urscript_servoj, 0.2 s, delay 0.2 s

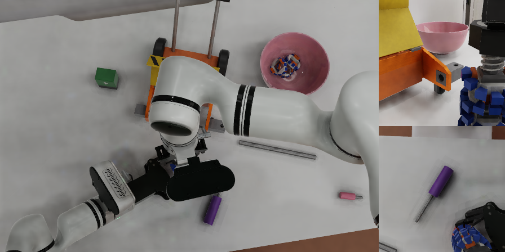R joints 87 105 -141 -61 80 81 -113, 316 -2 142, 0 0 -100, -9 100 0, 42. L joints -25 -113 158 29 -8 46 -28, 312 6 15, 37 -82 -44, -91 -41 0, 44. Camera 152 9 975, 25 -4 -97, -15 -99 0
servoj([1.5139, 1.8340, -2.4596, -1.0568, 1.4046, 1.4069, -1.9717]) # right
rq_move(73) # right
servoj([-0.4431, -1.9694, 2.7534, 0.5069, -0.1310, 0.7959, -0.4822]) # left
rq_move(64) # left

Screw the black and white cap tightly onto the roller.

rq_move(255) # right
servoj([-0.4415, -1.9640, 2.7537, 0.5237, -0.1317, 0.7843, -0.4813]) # left
rq_move(254) # left
